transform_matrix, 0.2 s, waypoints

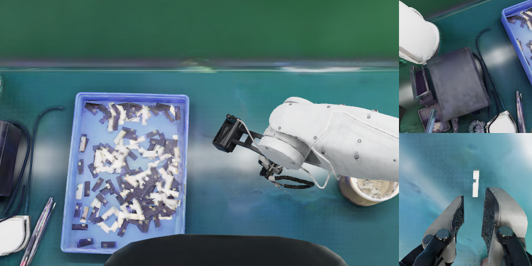R 369 -152 32, 0 0 -100, 87 -49 0, 17. L 354 449 293, 76 -31 -57, -37 -93 2, 120. Camera 181 0 984, 26 0 -97, 0 -100 0
right matrix: 0.495 0.869 0.001 0.369 0.869 -0.495 0.003 -0.152 0.003 0.000 -1.000 0.032; gripper: 0.017
left matrix: 0.536 -0.372 0.757 0.354 -0.202 -0.928 -0.313 0.449 0.820 0.015 -0.573 0.293; gripper: 0.120

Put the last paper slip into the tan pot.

right matrix: 0.496 0.869 0.005 0.370 0.869 -0.496 0.003 -0.151 0.005 0.003 -1.000 0.015
